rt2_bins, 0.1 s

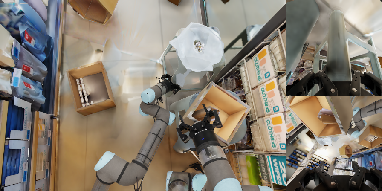R 378 -296 787, 83 -21 -52, 1 93 -36, 88. L 634 -459 243, 19 -80 -57, 97 23 0, 69. Camera 329 -75 1541, 23 -10 -97, -42 -91 0

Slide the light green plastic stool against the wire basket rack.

0 128 128 128 128 128 128 0 128 127 126 128 128 128 167
